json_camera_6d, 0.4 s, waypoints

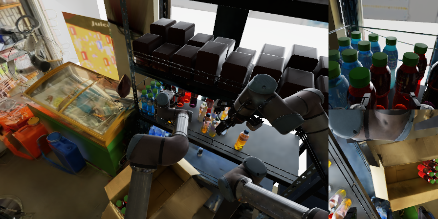R 274 90 822, -14 56 82, -84 38 -40, 88. L 55 -130 1353, 21 -21 95, 97 17 -17, 58. Camera 1055, 0 -74 -67
{"right": {"position": [0.274, 0.090, 0.822], "rotation": [0.531, 0.740, -0.412, -0.836, 0.379, -0.396], "gripper": 0.088}, "left": {"position": [0.055, -0.130, 1.353], "rotation": [0.123, -0.962, -0.242, 0.970, 0.168, -0.174], "gripper": 0.058}}

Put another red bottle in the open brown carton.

{"right": {"position": [0.274, 0.090, 0.822], "rotation": [0.531, 0.741, -0.412, -0.836, 0.379, -0.396], "gripper": 0.088}, "left": {"position": [0.005, -0.154, 1.365], "rotation": [0.118, -0.969, -0.216, 0.975, 0.154, -0.160], "gripper": 0.058}}
